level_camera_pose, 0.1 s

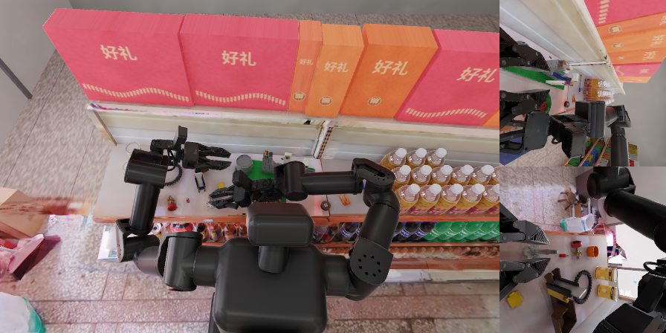R -133 1017 478, -86 50 7, 9 1 100, 24. L -74 886 578, 93 34 10, 10 1 -99, 32. Camera 1088, 1 85 53, 100 -1 0
R467754370414550507509501600024 L481722395593534510510501401032

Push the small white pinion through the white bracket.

R466755370414550507509500600024 L481721395593534510510501401031
